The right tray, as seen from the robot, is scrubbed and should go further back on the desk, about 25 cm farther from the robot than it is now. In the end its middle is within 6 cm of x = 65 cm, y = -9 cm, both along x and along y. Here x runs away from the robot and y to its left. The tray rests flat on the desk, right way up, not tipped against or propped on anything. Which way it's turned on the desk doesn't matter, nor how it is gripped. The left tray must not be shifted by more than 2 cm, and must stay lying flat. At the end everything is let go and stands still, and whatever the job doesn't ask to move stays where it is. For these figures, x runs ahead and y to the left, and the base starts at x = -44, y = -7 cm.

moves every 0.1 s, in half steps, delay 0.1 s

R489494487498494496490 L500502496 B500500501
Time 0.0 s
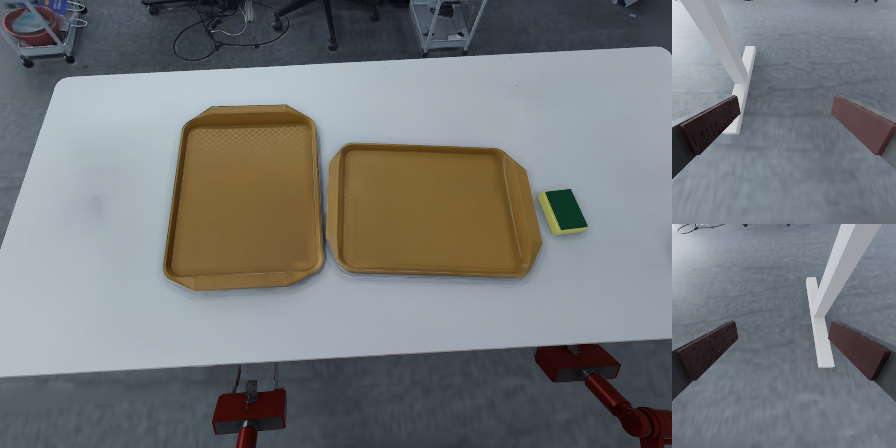C564 R657760294493568573600504506094e670720171 L460772269496566575600498507094e463722143 E500524

R482490473497488490490 L505504490
R469482458495478482486 L505504488
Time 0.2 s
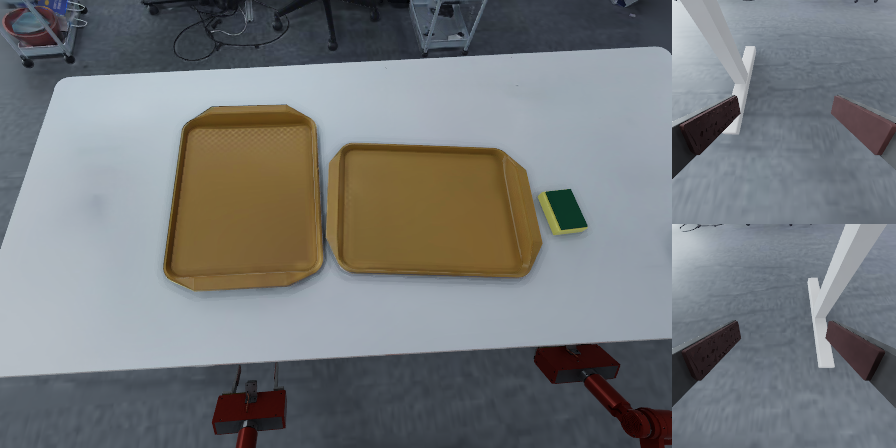C564 R654758293492568573600502509087e670720171 L460772269496566575600498507094e463722142 E500524

R457476445494472476489 L503506484
R450466437494468474485 L503506480
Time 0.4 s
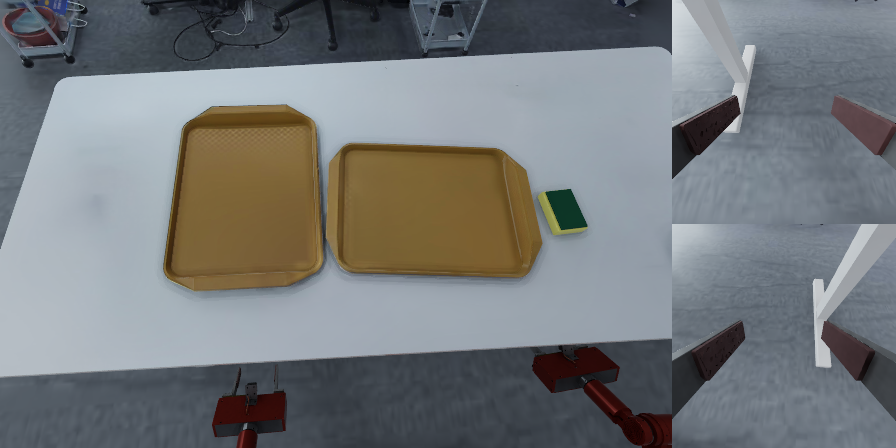C564 R650756288491570571598495518077e671720170 L460773267496566575600498507094e463722141 E500524

R446458432492466471488 L505506478
R446452434492464471485 L506508474
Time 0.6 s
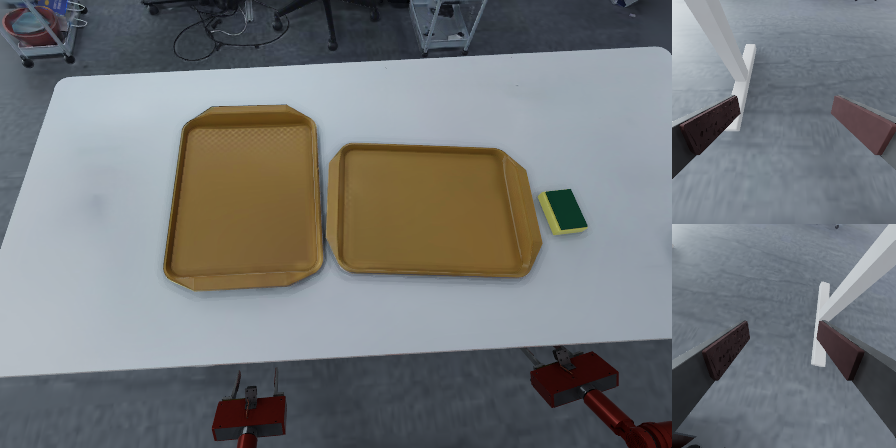C564 R642751279489574567593483534066e672720169 L460773265496566575600498507094e463722138 E500524

R448448438494464472489 L506510472
R450442441494464472485 L504510470
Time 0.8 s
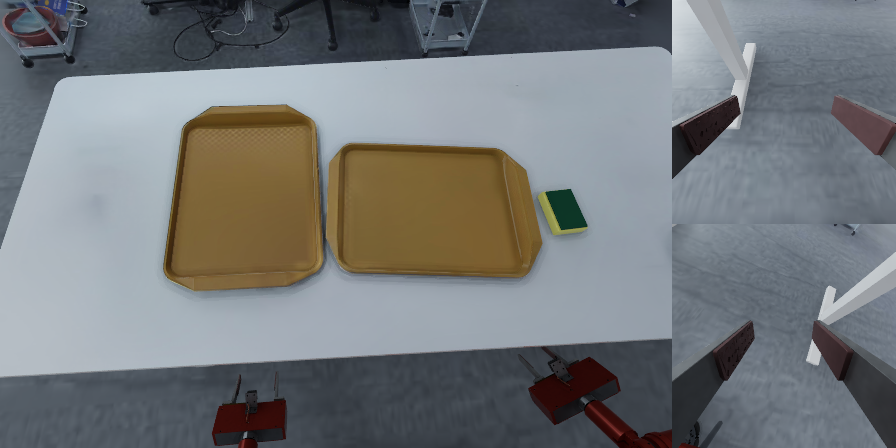C564 R638747274488576564587477544058e672720171 L460774262496566575600498507094e464722136 E500524

R448438442494464472488 L504510470
R447430448496464472485 L506510472
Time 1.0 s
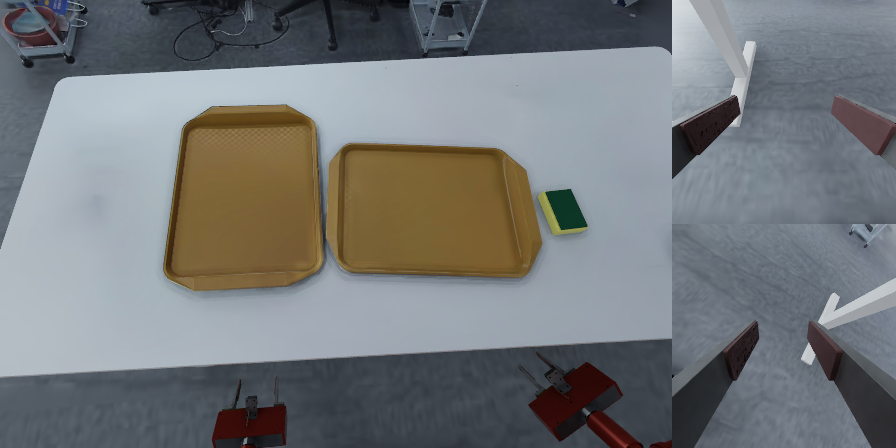C564 R630739266487579560574467559046e671718177 L460775259496566575600498507094e464722133 E500524

R449424449496462472489 L506510474
R451416453496462474486 L504508476
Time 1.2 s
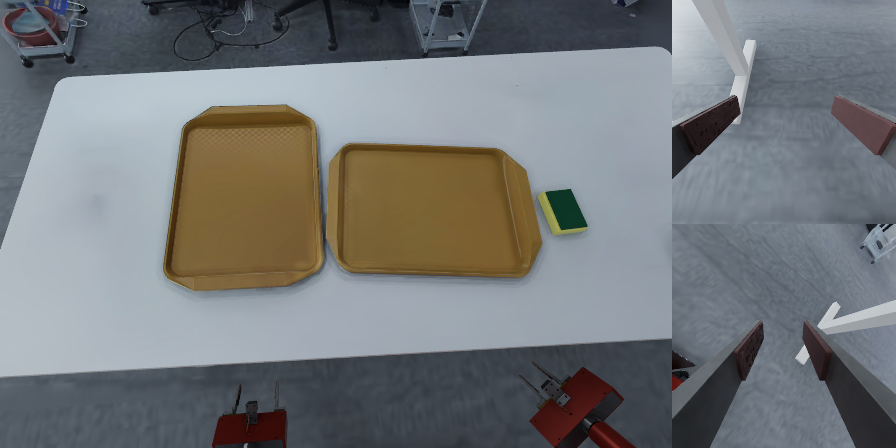C564 R625731261488581557561461569036e668716185 L461776256496566575600498507094e465721130 E500524

R451412455496464474489 L503506478
R456418463496468476500 L505506484
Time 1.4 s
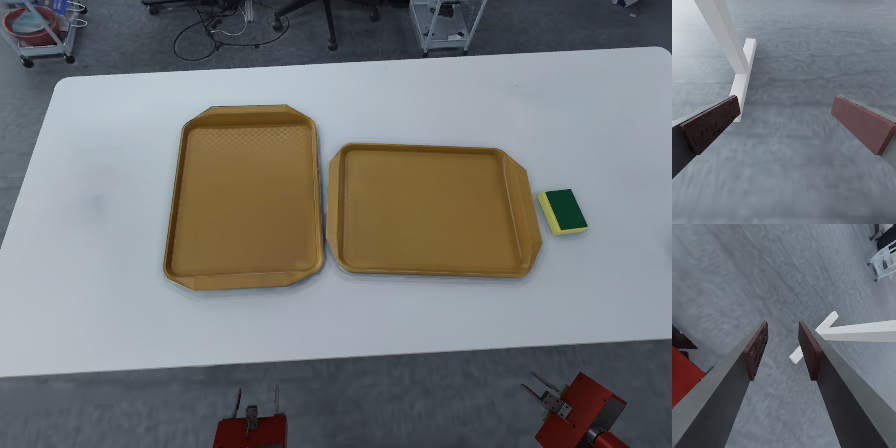C564 R621724257488583554550458576029e664712192 L461776254496566575600498507094e465721129 E500524

R462424469497472480500 L505506486
R475444478499480488500 L505504488
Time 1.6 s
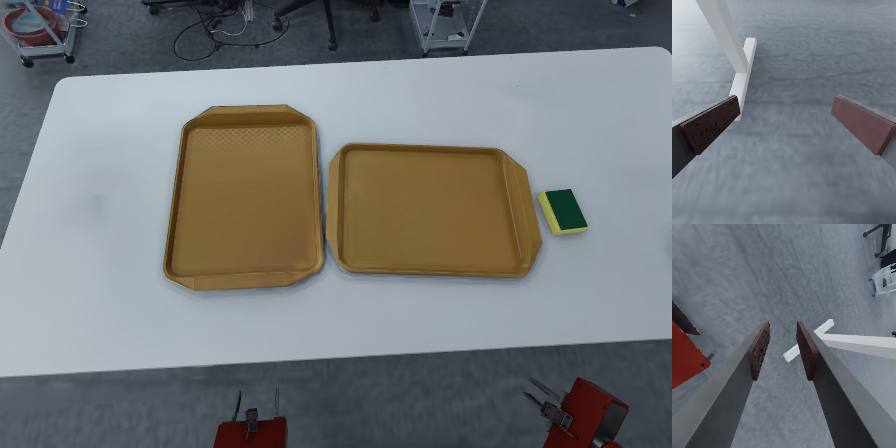C564 R616715253489585552537455581026e659706202 L461777253496566575600498507094e465721127 E500524

R485460487499486492500 L505502492
R494482494498494496500 L502500496
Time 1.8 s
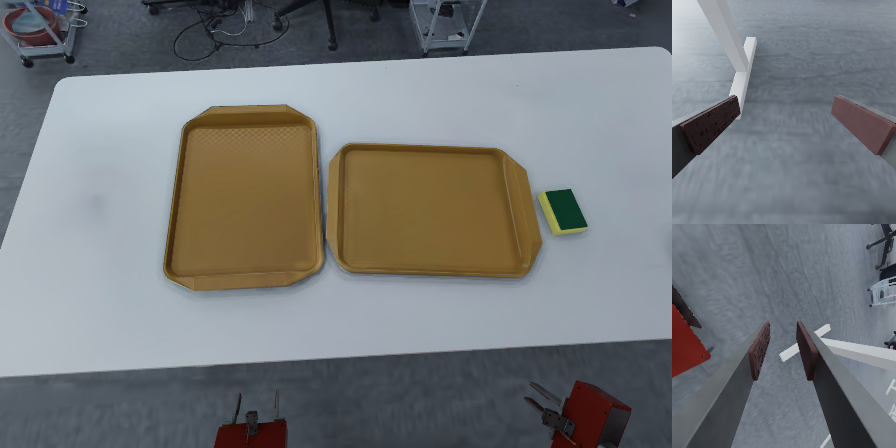C564 R613709251488585551527454584026e654701208 L461777251496566575600498507094e466721126 E500524

R500496498
R504502498
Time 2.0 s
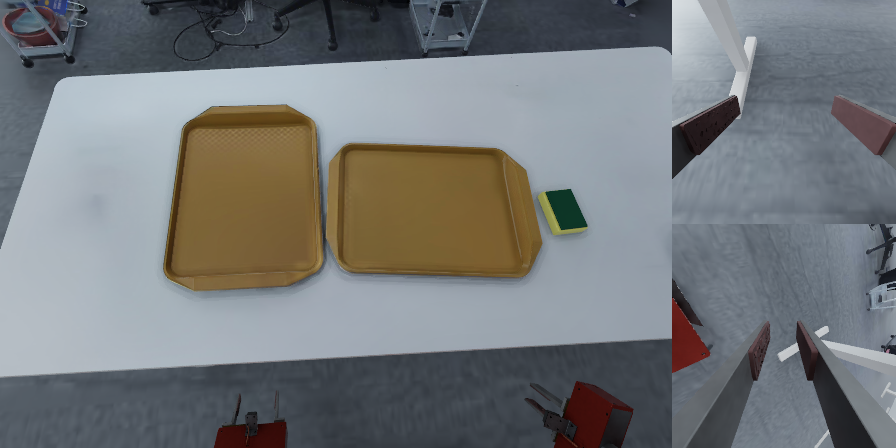C564 R612708251488585551527453584026e654700209 L461777251496566575600498507094e466721125 E500524

R504502498
L504500500
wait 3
R500486500e498484502 L500486500e500486500
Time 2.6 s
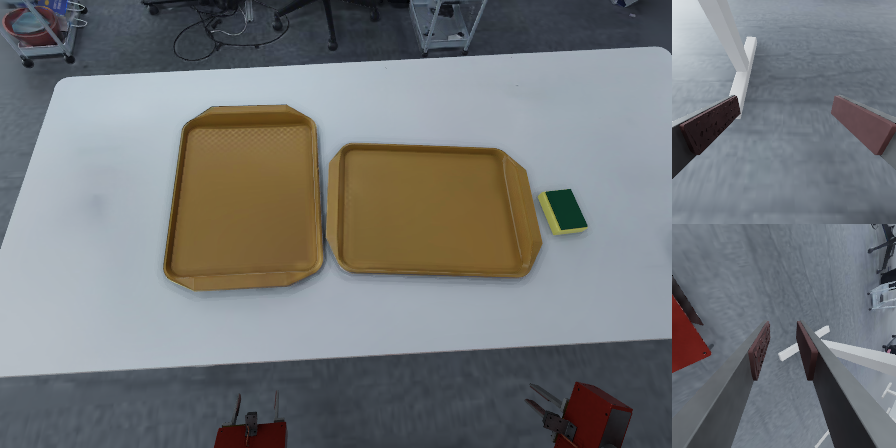C564 R612708250488586551526454585026e654700209 L461777251496566575600498507094e466721125 E500524

R500472500e498470502 L500474500e500472500
R500464500e498464500 L500464500e500464500
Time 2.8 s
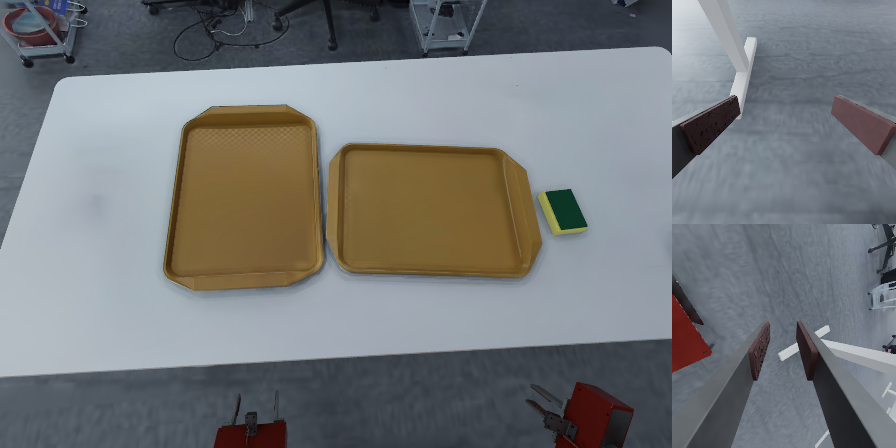C564 R613706250488586550526454585026e654698209 L461775251496566575600498507094e466718125 E500524

R500464500e500462500 L500464500e500462500
R500464500e500462500 L500464500e500462500
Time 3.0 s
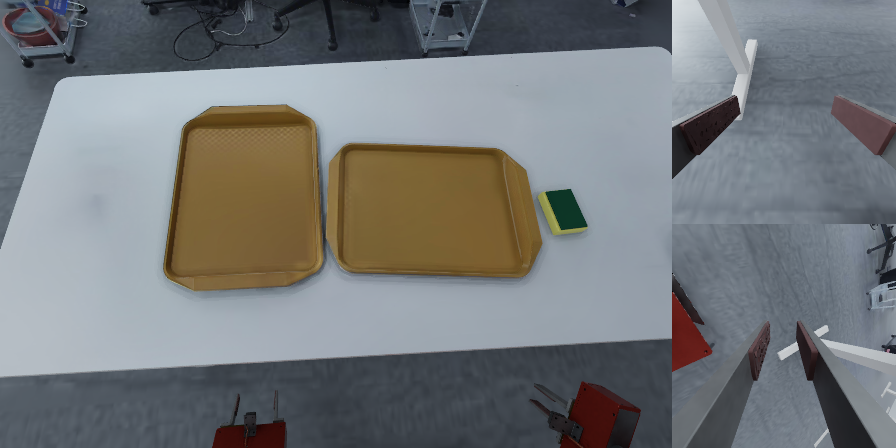C564 R613703250488586550527454585026e654695209 L461771251496566575600498507094e466715125 E500524

R500464500e498462500 L502464500e500464500
R500464500e498464502 L502464500e500464500
